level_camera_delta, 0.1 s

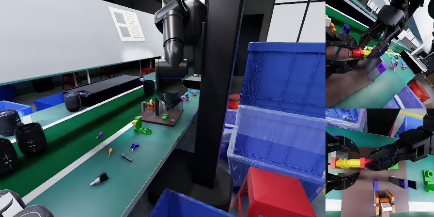R 64 421 1198, 6 95 -30, -93 16 33, 49. L 53 428 1152, -2 37 93, 71 66 -25, 26. Camera 533, 0 38 92, 100 0 0

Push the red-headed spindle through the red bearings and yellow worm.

R498487503499500500502 L500500500500500500474
